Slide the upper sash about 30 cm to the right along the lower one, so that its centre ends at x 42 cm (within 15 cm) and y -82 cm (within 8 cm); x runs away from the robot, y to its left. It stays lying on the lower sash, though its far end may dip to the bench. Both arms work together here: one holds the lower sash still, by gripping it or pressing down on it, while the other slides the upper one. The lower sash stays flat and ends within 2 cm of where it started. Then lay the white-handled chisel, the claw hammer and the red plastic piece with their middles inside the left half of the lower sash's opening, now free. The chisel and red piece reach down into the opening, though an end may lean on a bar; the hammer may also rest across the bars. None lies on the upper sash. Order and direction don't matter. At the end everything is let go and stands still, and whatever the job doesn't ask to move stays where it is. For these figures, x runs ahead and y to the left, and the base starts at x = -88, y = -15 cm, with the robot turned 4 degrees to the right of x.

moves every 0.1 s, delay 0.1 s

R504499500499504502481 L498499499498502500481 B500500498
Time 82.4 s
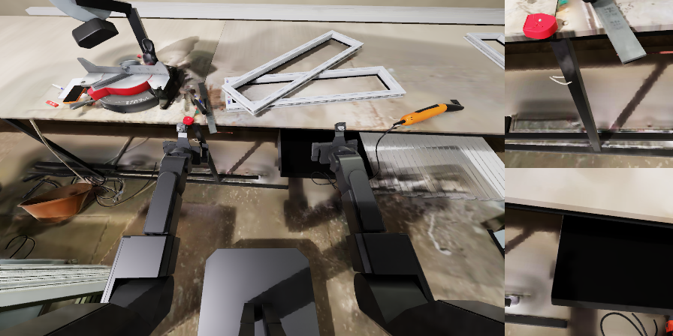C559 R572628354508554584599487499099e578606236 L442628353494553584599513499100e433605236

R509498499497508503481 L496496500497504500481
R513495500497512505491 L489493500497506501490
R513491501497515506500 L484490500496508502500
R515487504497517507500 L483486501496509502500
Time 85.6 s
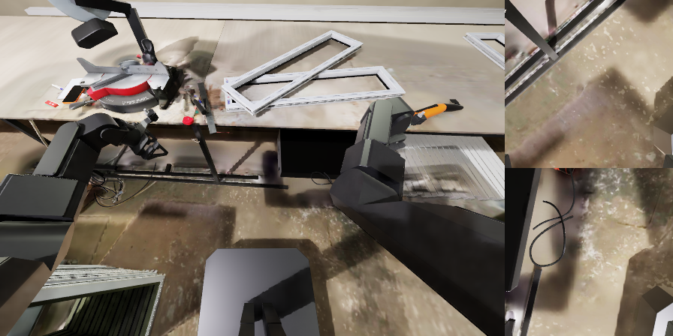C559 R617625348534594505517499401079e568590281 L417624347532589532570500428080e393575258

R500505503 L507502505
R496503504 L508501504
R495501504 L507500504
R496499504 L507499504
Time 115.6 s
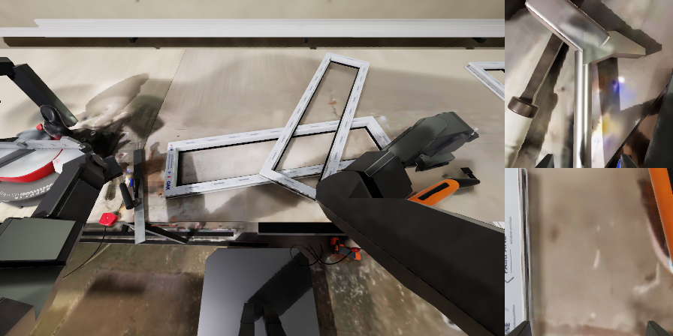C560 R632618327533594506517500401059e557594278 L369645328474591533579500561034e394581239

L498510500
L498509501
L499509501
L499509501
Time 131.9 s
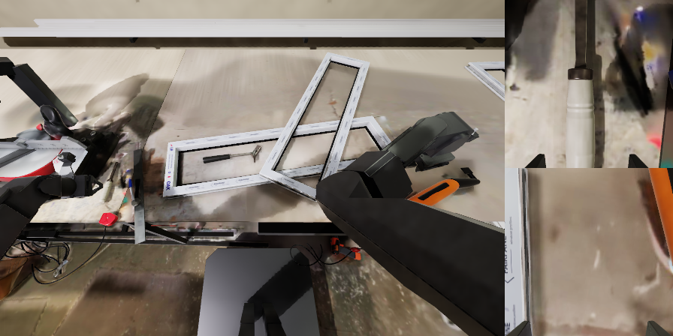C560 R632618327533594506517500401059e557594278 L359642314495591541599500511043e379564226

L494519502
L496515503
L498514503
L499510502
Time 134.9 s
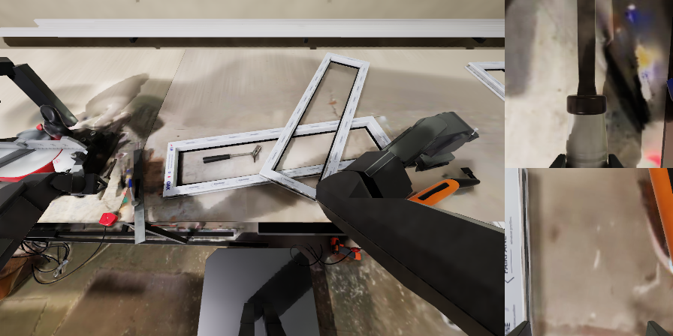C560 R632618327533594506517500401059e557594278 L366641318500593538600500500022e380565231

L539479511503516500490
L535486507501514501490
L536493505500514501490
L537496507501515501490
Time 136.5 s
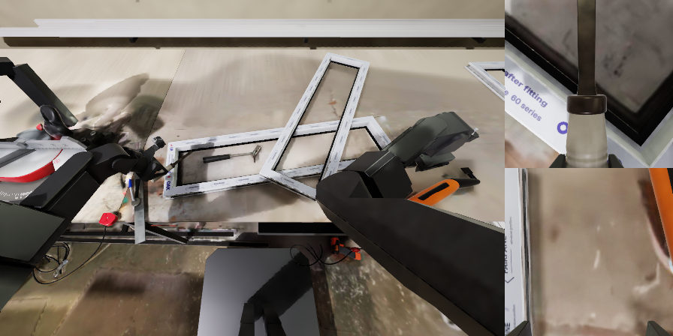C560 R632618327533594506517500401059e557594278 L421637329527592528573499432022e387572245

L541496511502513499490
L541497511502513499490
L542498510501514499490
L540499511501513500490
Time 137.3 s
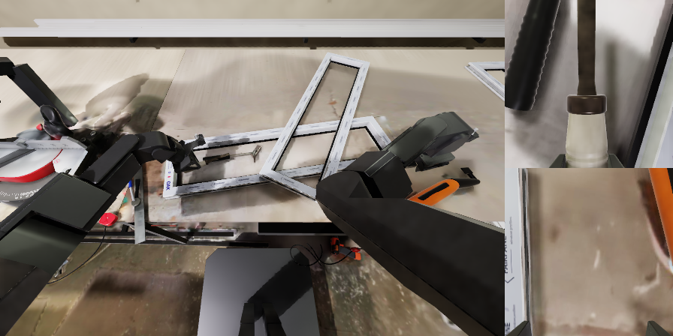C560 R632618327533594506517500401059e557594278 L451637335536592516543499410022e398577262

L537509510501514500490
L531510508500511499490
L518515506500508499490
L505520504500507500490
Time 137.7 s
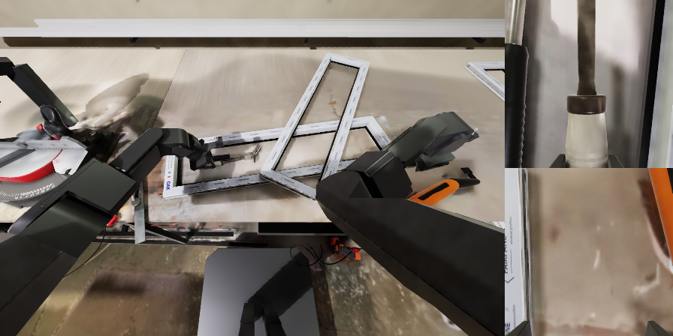C560 R632618327533594506517500401059e557594278 L464641338539591511525500403022e406578272

L499521502499505501490
L500516502499504501490
L504508503500503500490
L504506504
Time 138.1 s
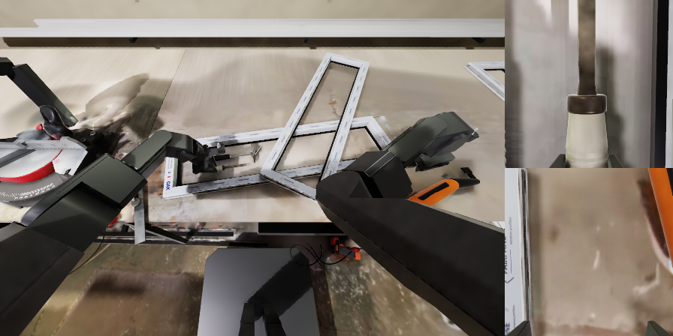C560 R632618327533594506517500401059e557594278 L463650337539592507518499402022e409577276

L504505504
L504505503
L504505504
L504502504
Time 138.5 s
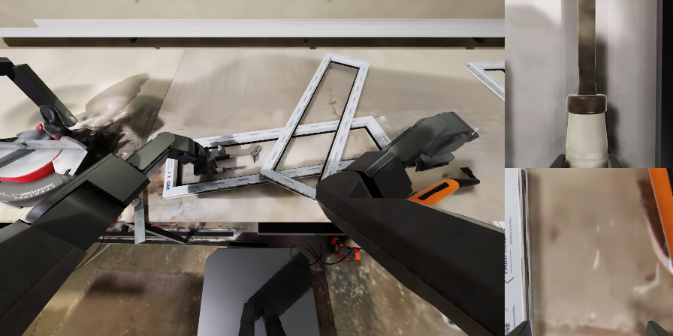C560 R632618327533594506517500401059e557594278 L463653337539592506518499402022e410577276

L504502504
L504504504
L503503504
L503503501
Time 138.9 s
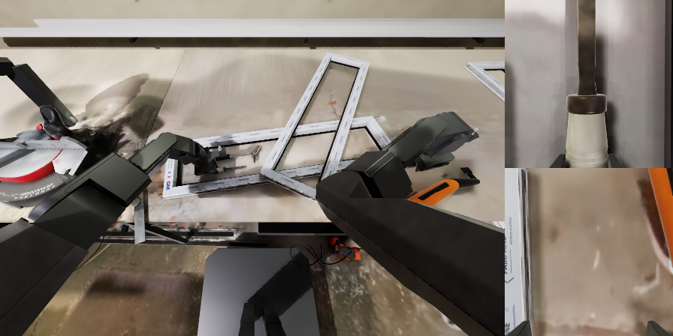C560 R632618327533594506517500401059e557594278 L464653338540592507517500402022e411577277

L502503500
L503503500
L502503499
L502503499
L503503499
L502502499
L501502499
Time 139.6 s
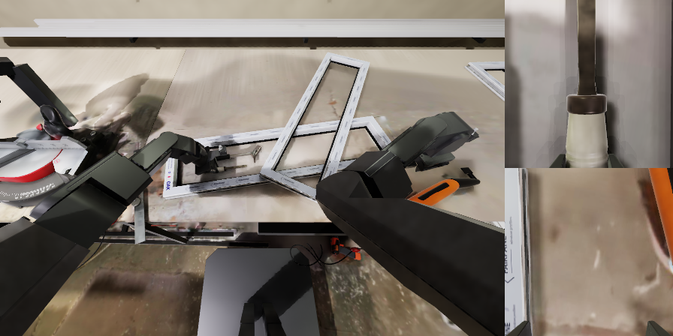C560 R632618327533594506517500401059e557594278 L464653339540592508518501402022e411577278

L501501499
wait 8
L501501499500501499523
L501501499500501499523
L500501499499500500520
L500497501
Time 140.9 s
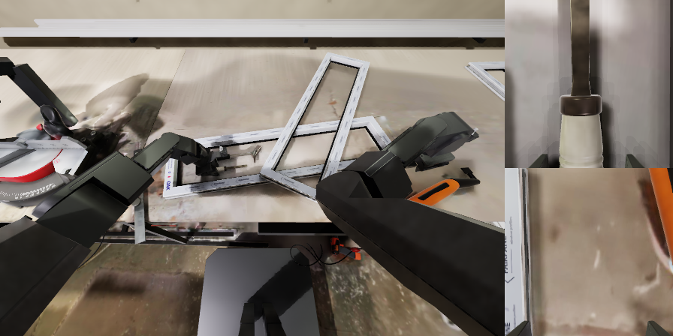C560 R632618327533594506517500401059e557594278 L464655338539592507517500401041e412577278

L500497502
L500497501
L500498501
L498491501
L496483501
L493472501
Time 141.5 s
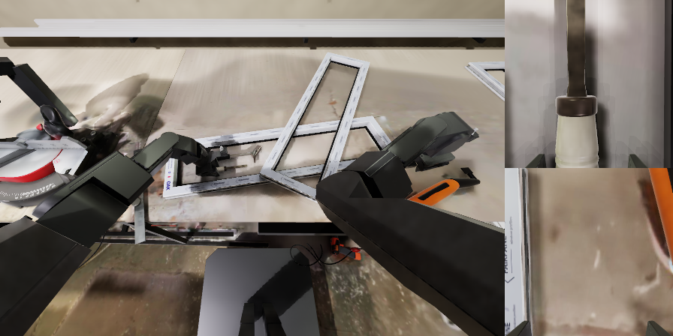C560 R632618327533594506517500401059e557594278 L465653338540592505517498401043e411577278

L487464499
L471465491502494501500
L463470482502489501500
L460484473501488502500
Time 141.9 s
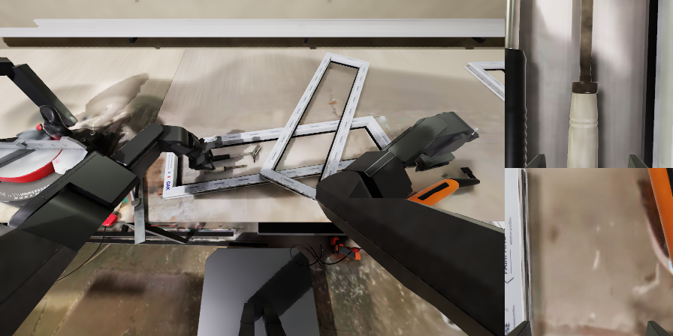C560 R632618326533594506516500401059e557594278 L459638336540591509525499403043e403576270

L464492474501488501500
L469494477501488500500
L468494477501488501500
L466493477500488501500
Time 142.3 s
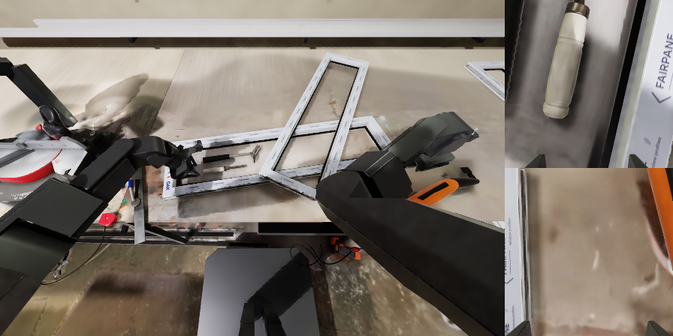C560 R632618327533594506517500401059e557594278 L446636327537591517543499410043e393574254

L466493476500488501500
L465494478501487502500
L467494476500488501500
L468494476500489501500
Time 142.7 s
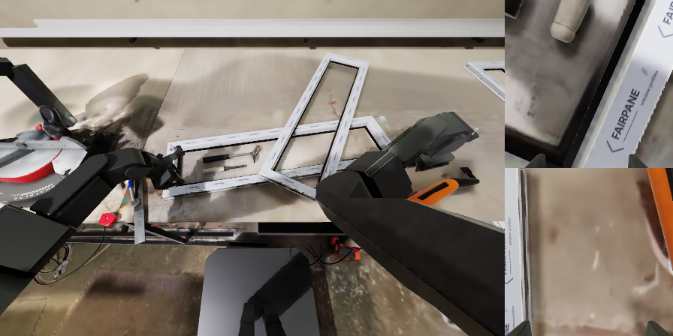C560 R632618327533594506517500401059e557594278 L434635318533591523559498419043e385571241

L466493478501488502500
L467492477500487501500
L468493477500488501500
L468493477500489502500
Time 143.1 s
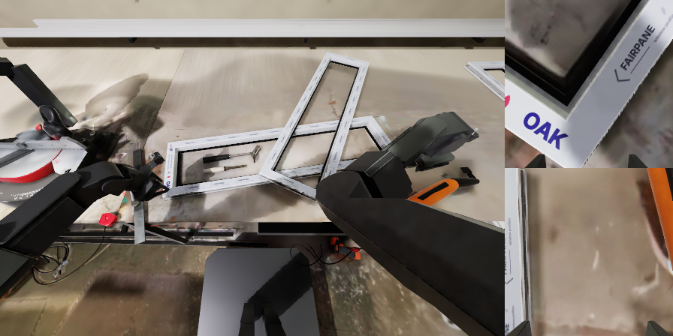C560 R632618327533594506517500401059e557594278 L423633311529591528572499431043e381565229

L467493477500488501500
L468493477500488501500e492481470
L467493478500488502500e493482471
L469492478500487501500
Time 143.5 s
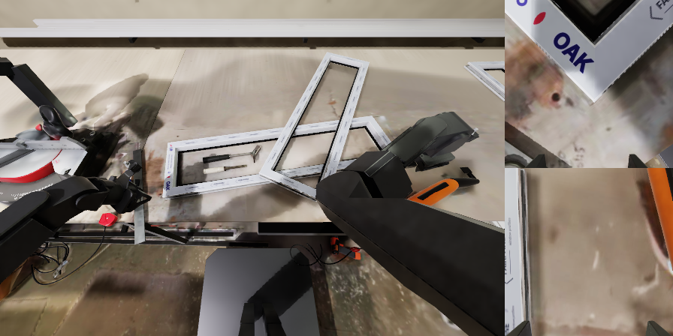C560 R632618327533594506517500401059e557594278 L411632302523592533584499445043e377558218

L468492478499488502500
L468492479500489502500
L469492480500488501500
L469493479500488501500
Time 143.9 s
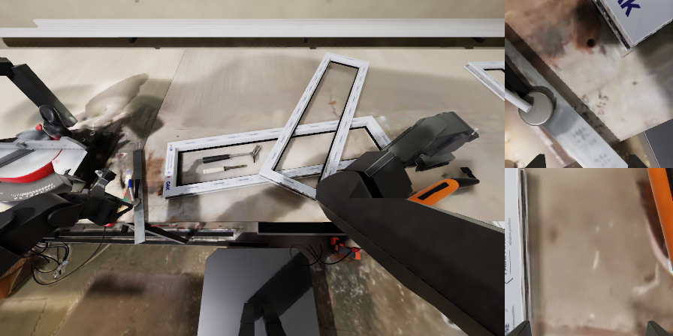C560 R632618327533594506517500401059e557594278 L398630292515592537594498465043e376551206

L469493480500489502500
L469493479500488501500
L470493480500488501500
L469495479500487501500
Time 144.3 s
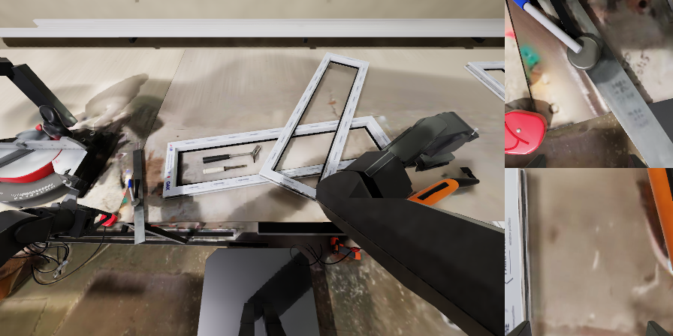C560 R632618327533594506517500401059e557594278 L385627284507592539598501481043e376546198

L472498478500486500500
L474500479499488500500
L480500485499491500500
L484507492499495500500
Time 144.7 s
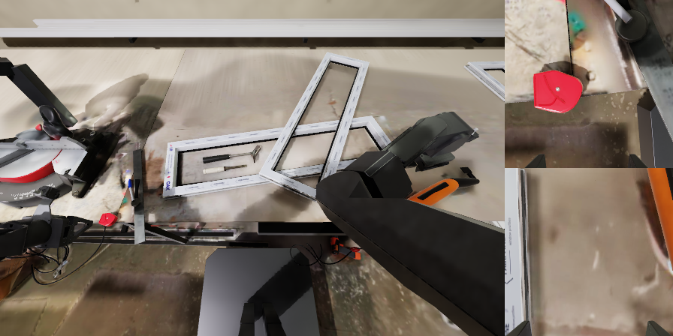C560 R632618327533594506517500401059e557594278 L378625279502591541600500494043e378544191

L490513496500497500500
L490515498499497500500e503510502
L494513500
L494510501
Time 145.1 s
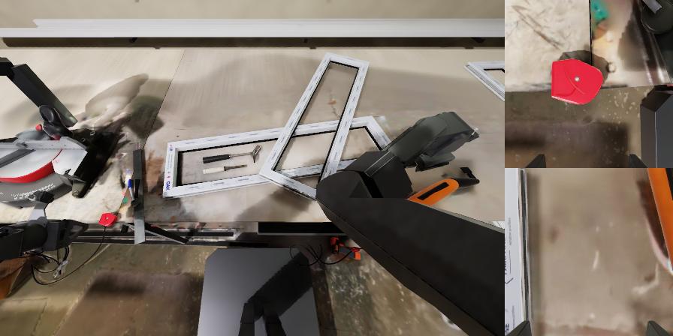C560 R632618327533594506517500401059e557594278 L374628277501592540600499498043e379545191

L495508499
L497507501
L499507503
L500508504
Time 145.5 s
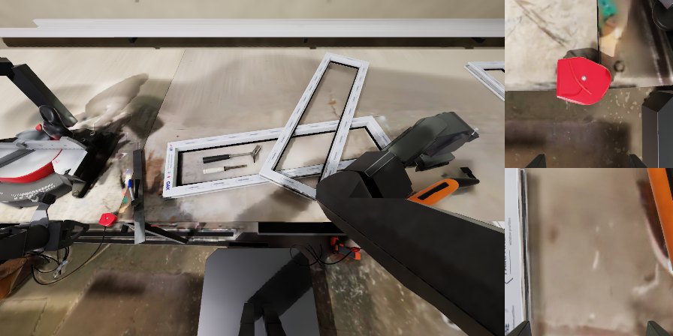C560 R632618327533594506517500401059e557594278 L372631277501592540600499499043e379546192

L499509504
L499507502
L499504500
L500502500
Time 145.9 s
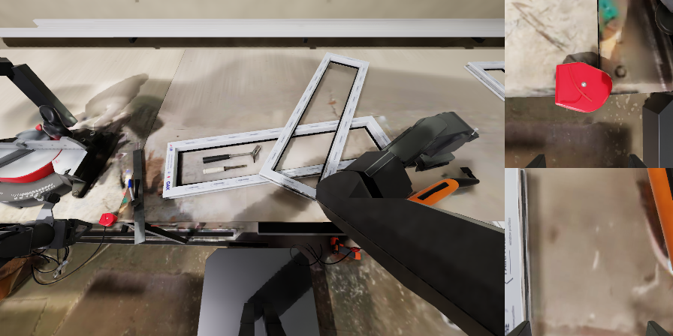C560 R632618327533594506517500401059e557594278 L372633279501592540600500499043e379548193

L500502500
L500502500
L500502500
hold
hold
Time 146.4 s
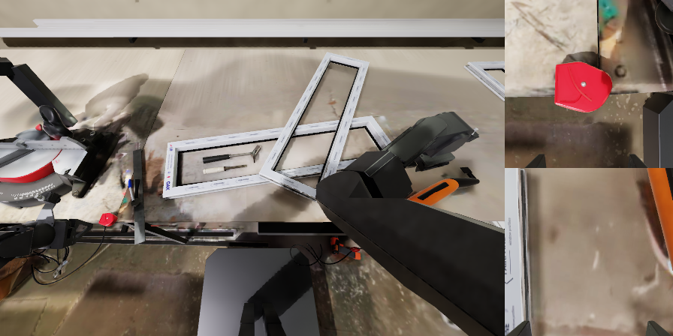C560 R632618327533594506517500401059e557594278 L372633279501592540600500499043e379548194

hold
hold
L499511505500500500532
L498521511501501500532
L498528515501502500519
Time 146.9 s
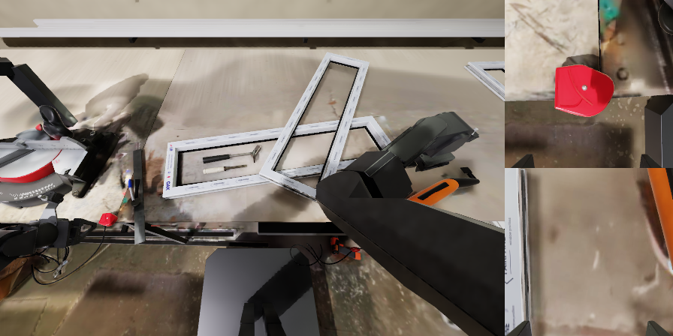C560 R632618327533594506517500401059e557594278 L372636280501591540600500498063e379550195

L496528512
L496523509499501500500
L497519506
L498516505
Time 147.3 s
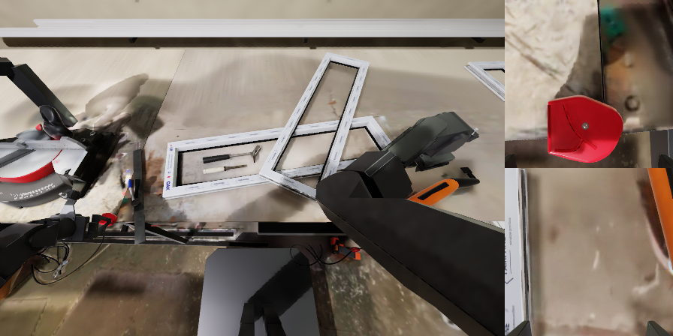C560 R632618327533594506517500401059e557594278 L371646286501591541600501495074e380557203

L499514505
L500510503
L499507502
L499507502
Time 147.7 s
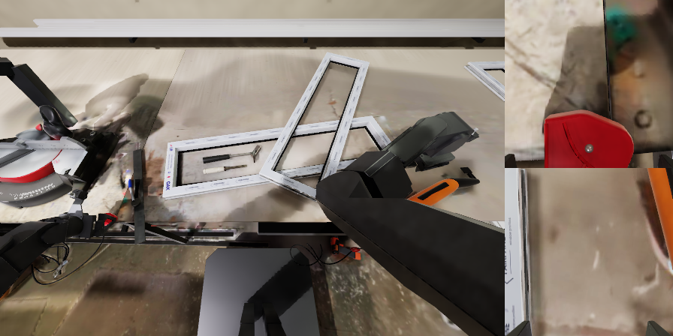C560 R632618327533594506517500401059e557594278 L371650287501591541600501495074e380561206

L500507503
L500507503
L500506503
L500506503
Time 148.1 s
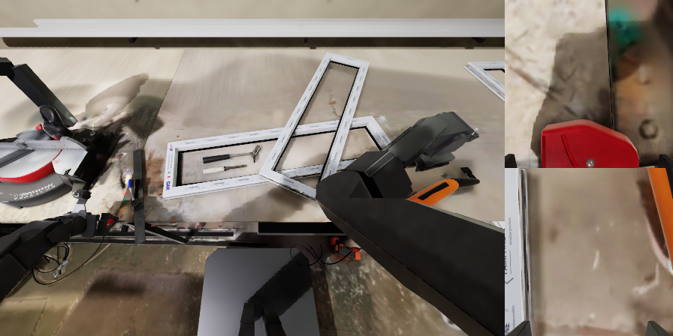C560 R632618327533594506517500401059e557594278 L371653289501591541600501495074e381562207

L500504501
L500502499
hold
hold
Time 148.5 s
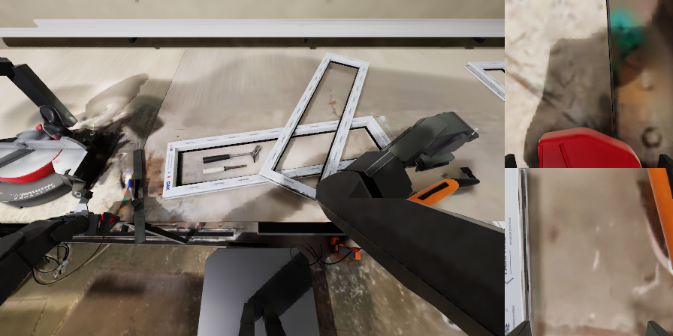C560 R632618327533594506517500401059e557594278 L371654289501591541600501495074e381563208

L500500499500500500460
L500500499500500500460
L500500499500500500460
L500501499500500500460
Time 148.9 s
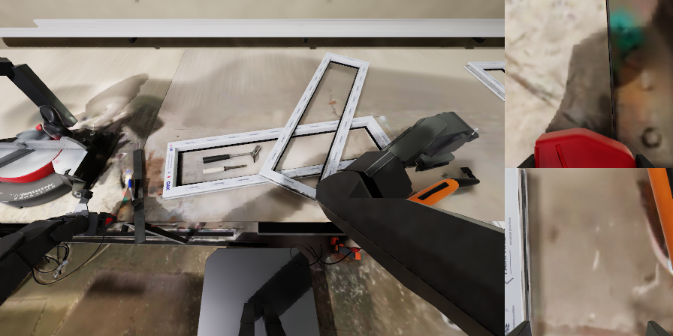C560 R632618327533594506517500401059e557594278 L371654289501591541600501495050e381563208

L500500500500500500460
L500500499500500500460
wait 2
L500493500
L500487500
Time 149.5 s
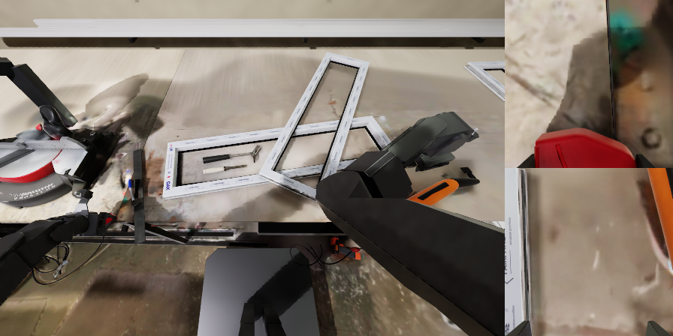C560 R632618327533594506517500401059e557594278 L371654289501591541600501495050e381563208

L501476501
L505466507501502500490
L513458519502512501490
L520457528502518502490
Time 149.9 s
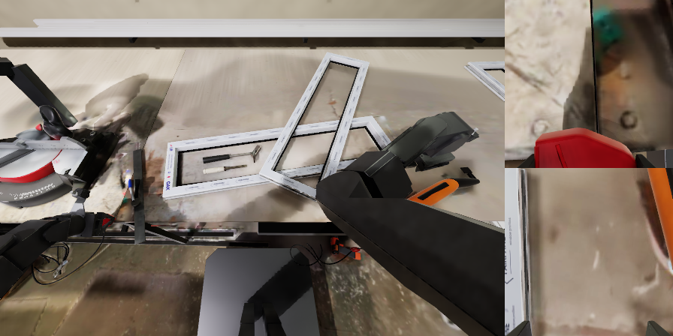C560 R632618327533594506517500401059e557594278 L375645289504592539600499491050e380560206

L525466530502518501490
L528476532502517500490
L524483526501514500490
L522488526501513501490
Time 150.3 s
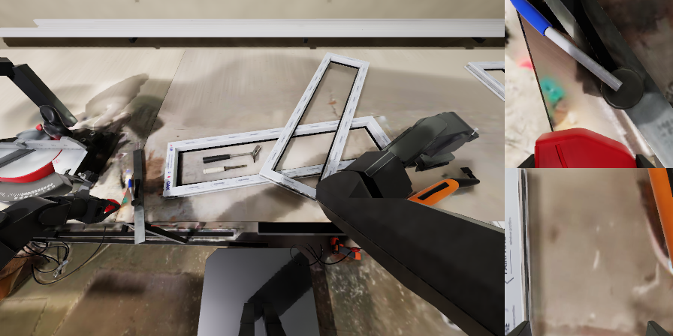C560 R632618327533594506517500401059e557594278 L384637297512592538596499472050e377556211

L523492527501514502490
L522494526502513500490
L521497525501512500490
L522500524500513501490
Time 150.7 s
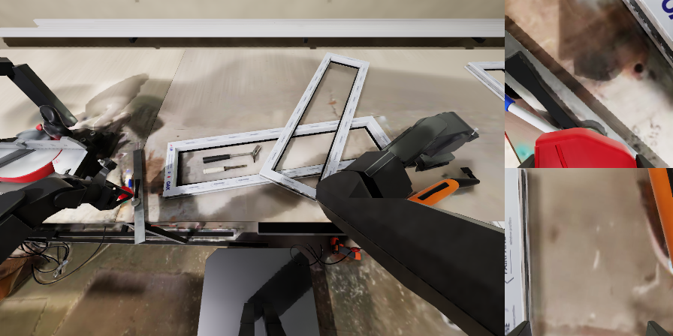C560 R632618327533594506517500401059e557594278 L394635307519592536588500453050e377558220

L523501523501511500490
L524501523501511499490
L525502523500513500490
L522501524500510500490
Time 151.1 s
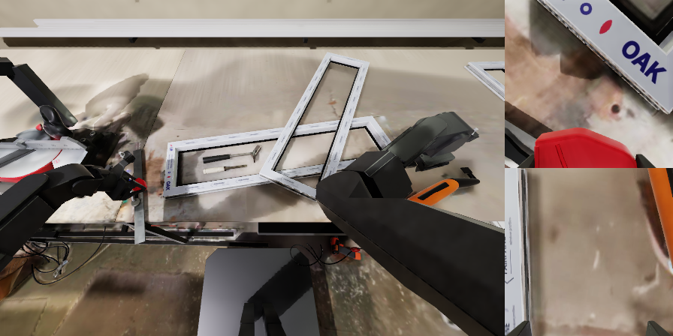C560 R632618327533594506517500401059e557594278 L405635316526592531576500435050e379563231

L523500524500511499490
L524502523500513500490
L521501524500510500490
L523500524500511500490
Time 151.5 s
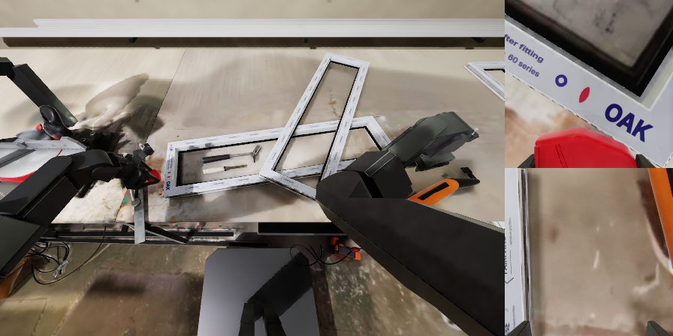C560 R632618327533594506517500401059e557594278 L414636323531591526565500424050e383567241

L523502524500513500490
L523501524501510499490
L523500525500510500490
L524502523499513500490
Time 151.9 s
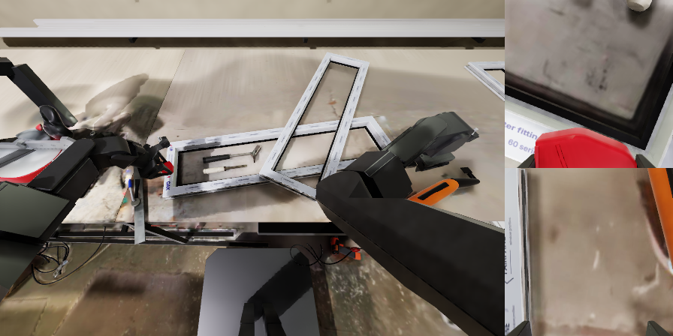C560 R632618327533594506517500401059e557594278 L424637332534592519548500412050e389569255

L523500525501510499490
L522506523500511499490
L520515519499514500490
L517512518499509500490
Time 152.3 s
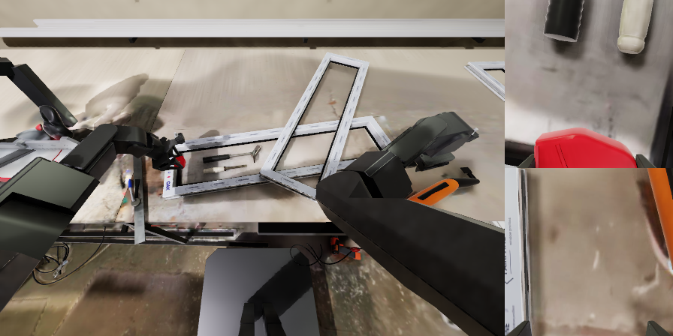C560 R632618327533594506517500401059e557594278 L434640340538592512530500405050e395569268

L509514511499506500490
L498520502499506500490
L495521499498505501490
L497516500499504501490
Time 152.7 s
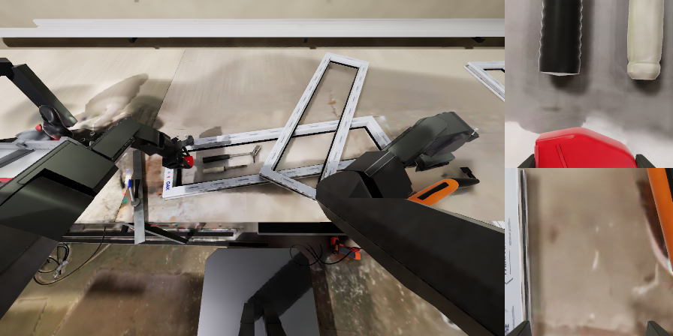C560 R632618327533594506517500401059e557594278 L436647342540592508520500402050e401568277

L500508503500503500490
L499506504
L498506504
L499506503
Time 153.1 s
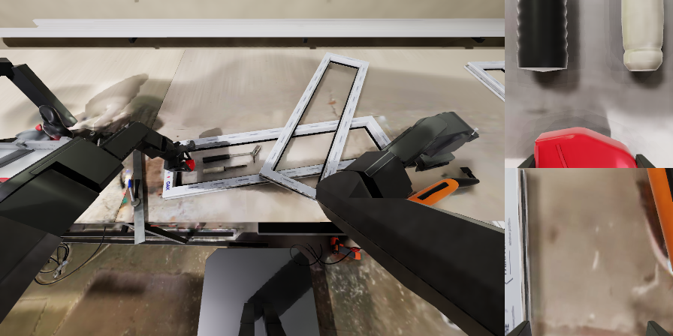C560 R632618327533594506517500401059e557594278 L436651342540591506517499402050e403567280

L500506503
L499503503
L499503504
L498504504
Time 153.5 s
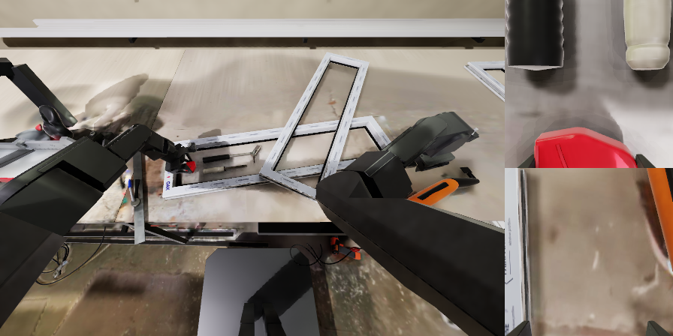C560 R632618327533594506517500401059e557594278 L436653342541591506517499402050e404567281

L498503503
L499503501
L499503500
L499503500
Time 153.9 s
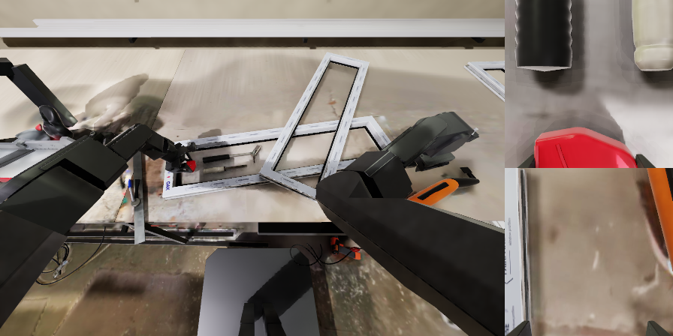C560 R632618327533594506517500401059e557594278 L436653343541591507517500402050e405567282

L499503500
L499503500
L499503499
L499503499
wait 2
L499501500500500501518
L499501500500500501518
L499501499500499500516
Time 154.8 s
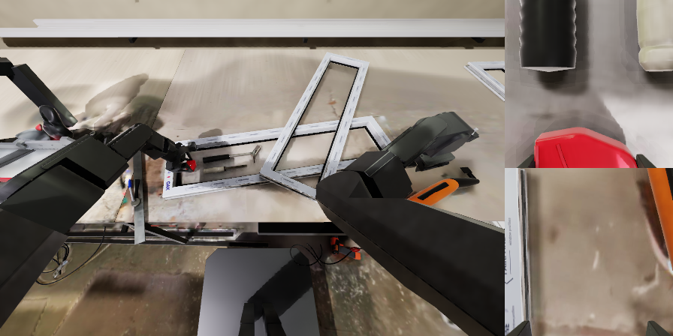C560 R632618327533594506517500401059e557594278 L436654343540591507518500402057e405567282

hold
hold
hold
hold
